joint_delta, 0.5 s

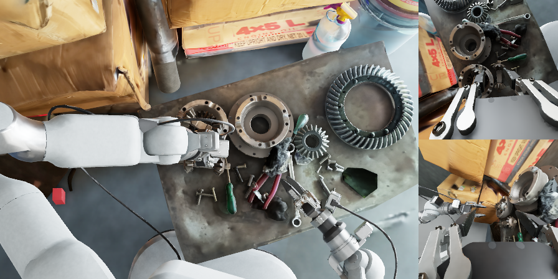R joints -86 68 24 78 57 -23 -56, 314 -84 202, 55 83 -10, 24 -27 -93, 89. L joints -4 -35 83 -110 -47 35 5, 340 110 194, 15 -32 -94, -97 -25 -7, 42. Camera 178 85 1399, 15 4 -99, 27 -96 0

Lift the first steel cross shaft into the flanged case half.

R633526391272556483333499 L368355687826616153804499
